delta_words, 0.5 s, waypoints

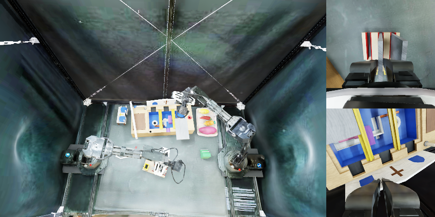R 118 1042 536, -35 93 11, -91 -36 18, 0. L 14 1104 159, 2 100 0, -32 0 -95, 8. Camera 1249, 2 90 43, 100 -3 0

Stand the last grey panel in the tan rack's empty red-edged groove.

R right 0 L left 2 down 7 near 2 tipleft 1 open 16
